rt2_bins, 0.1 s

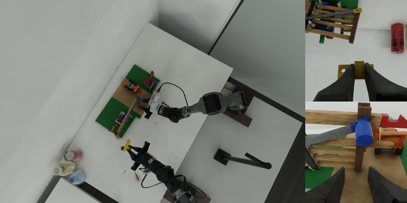R 455 -30 39, 90 11 -41, 7 -99 -12, 34. L 370 208 223, 86 -3 -51, -1 100 -8, 14. Camera 291 131 1440, 8 -14 -99, -86 -50 0

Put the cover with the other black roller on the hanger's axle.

0 128 128 128 128 128 128 158 126 128 122 130 130 127 255
